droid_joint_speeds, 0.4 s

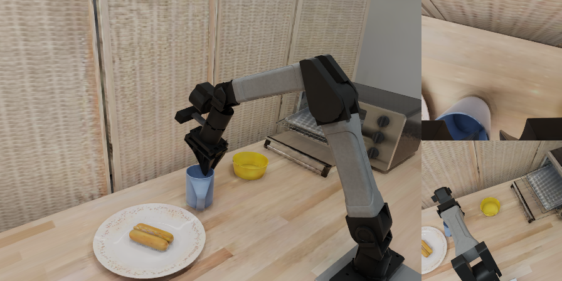R joints 10 118 96 -44 -2 -4, 443 84 89, 39 11 -92, 25 -97 -1, 28. Camera -177 596 557, 70 -58 -42, -62 -78 4

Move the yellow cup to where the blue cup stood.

[-0.01, -0.18, 0.32, -0.52, 0.01, -0.01, 0.63]
